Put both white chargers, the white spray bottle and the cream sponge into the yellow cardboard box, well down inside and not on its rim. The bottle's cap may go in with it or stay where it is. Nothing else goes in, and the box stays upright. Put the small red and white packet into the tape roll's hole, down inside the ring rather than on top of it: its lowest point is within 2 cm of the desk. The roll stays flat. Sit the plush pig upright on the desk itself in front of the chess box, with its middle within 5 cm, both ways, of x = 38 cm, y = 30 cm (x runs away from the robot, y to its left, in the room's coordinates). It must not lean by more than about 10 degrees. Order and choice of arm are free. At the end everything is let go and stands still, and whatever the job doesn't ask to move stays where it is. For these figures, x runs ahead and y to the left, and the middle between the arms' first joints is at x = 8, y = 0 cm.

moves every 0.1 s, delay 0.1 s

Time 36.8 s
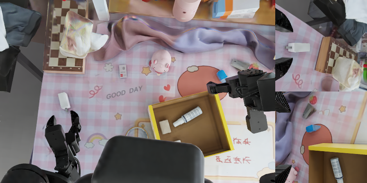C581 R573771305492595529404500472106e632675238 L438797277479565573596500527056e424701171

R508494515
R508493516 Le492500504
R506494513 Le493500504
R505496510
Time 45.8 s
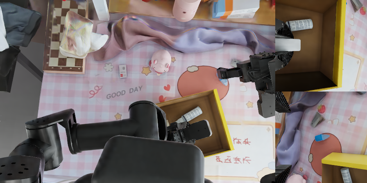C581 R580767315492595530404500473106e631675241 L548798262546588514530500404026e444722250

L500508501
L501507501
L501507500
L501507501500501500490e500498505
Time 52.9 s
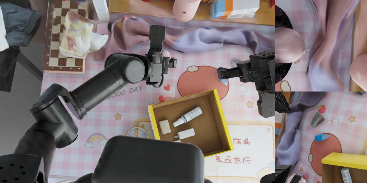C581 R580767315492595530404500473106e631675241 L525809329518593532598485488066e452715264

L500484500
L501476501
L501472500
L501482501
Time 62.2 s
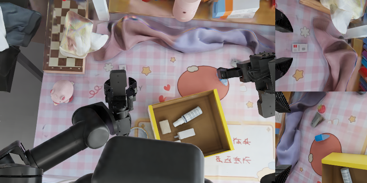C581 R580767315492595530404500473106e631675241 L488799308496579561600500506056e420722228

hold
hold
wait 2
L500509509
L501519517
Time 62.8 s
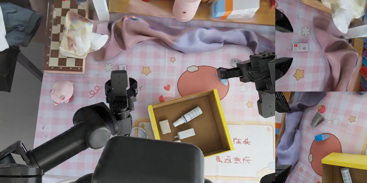C581 R580767315492595530404500473106e631675241 L488800309496579561600500506056e422722228

L500525522
L499526523500499500500
L498515514
L497510510500499501493
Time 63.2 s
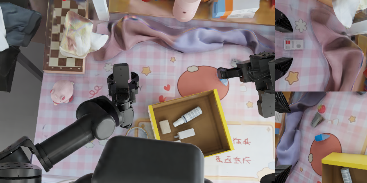C581 R580767315492595530404500473106e631675241 L489809316496579561600500507056e427724232

L498512510500499500493
L498508507500500500486
L498502503500500500486
L499500501500500500486
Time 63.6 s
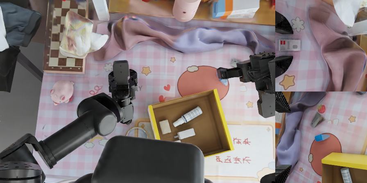C581 R580767315492595530404500473106e631675241 L489812319496579561600500507042e430724234

L499500501500500500486
L499500501500500500486
L499500500500500500486
L499500500500500500486
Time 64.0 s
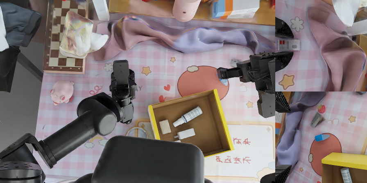C581 R580767315492595530404500473106e631675241 L489812319496579561600500507027e430724234

L499500500500500500486
L499500500500500500486
L500500500500500500493
L500500499500500500493
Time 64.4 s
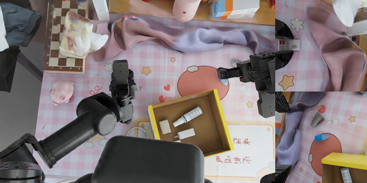C581 R580767315492595530404500473106e631675241 L488812319496579561600500507025e430724234

L500492499500500500493
L500484499
L501476501
L501472501
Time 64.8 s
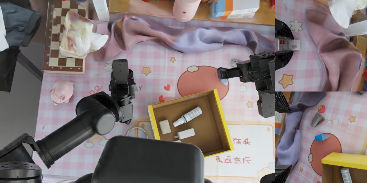C581 R580767315492595530404500473106e631675241 L488808319496579561600500507025e428724234

L501482501
L501494501e501501496
Le503502496
hold
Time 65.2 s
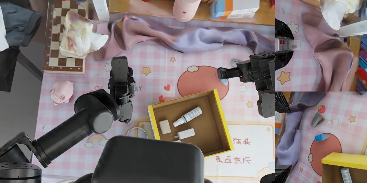C581 R580767315492595530404500473106e631675241 L488803319496579561600500507025e426723234

hold
hold
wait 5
L502490492497503501490
L504481485495507501490
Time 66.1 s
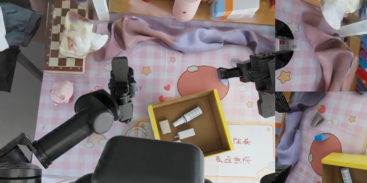C581 R580767315492595530404500473106e631675241 L489802318496580561600500506025e425723233

L506482479496509501490
L505488473495509501490
L508495465494510501490
L508497466494510502490
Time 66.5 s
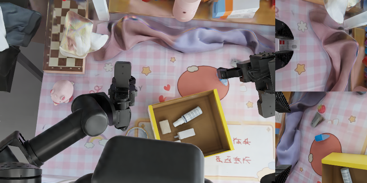C581 R580767315492595530404500473106e631675241 L491796307503584554600502492025e419721233

L508499465493511502490
L508498465493511501490
L507499466494510501490e495499491
L508499465494510502490e498500491
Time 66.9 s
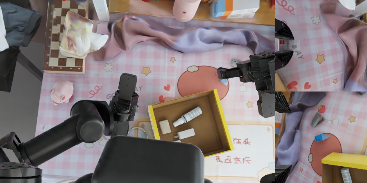C581 R580767315492595530404500473106e631675241 L494795294508588546598503478025e416719231

L508500465493510502490
L508499466493511501490
L507500466494511501490
L507499467494510502490
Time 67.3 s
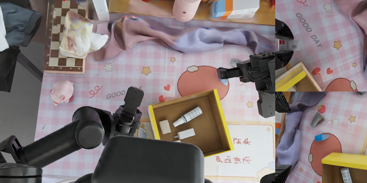C581 R580767315492595530404500473106e631675241 L498795278513593535592502461025e415719229

L507499469494509502490
L507499475496507501490
L505499480497506500490e503502492
L503500487498504500490e503502492
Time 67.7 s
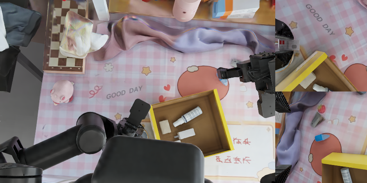C581 R580767315492595530404500473106e631675241 L500795268514595528588501452025e415719229

L502500491499502500490
L502500491499501500490
L502500489498501501490
L502500490499502501490
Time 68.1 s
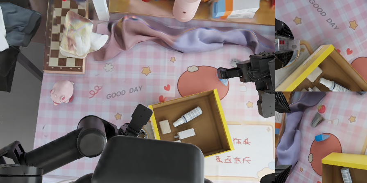C581 R580767315492595530404500473106e631675241 L501795263514596525586501449025e416720226

L502500491
L501500491499501500490
L501501492498501500490
L501500493
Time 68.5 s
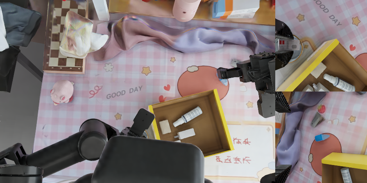C581 R580767315492595530404500473106e631675241 L501794260515596524585500448025e416720225

L500500495
L500500497
hold
hold
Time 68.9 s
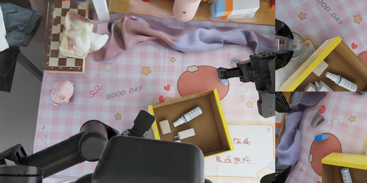C581 R580767315492595530404500473106e631675241 L502794259515596523585500448025e416720225

hold
L501507499
L503514499
L502516499
L501513500
L500511501
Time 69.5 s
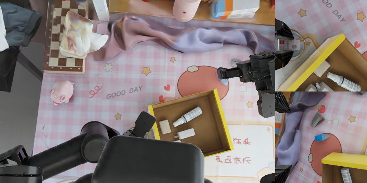C581 R580767315492595530404500473106e631675241 L502799258515596523585499448025e417721225

L500509501
L500508501
L500507501
L500507501
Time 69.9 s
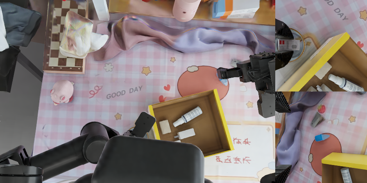C581 R580767315492595530404500473106e631675241 L502803258515596523585499448025e418721225

L500507501
L500504501
hold
hold
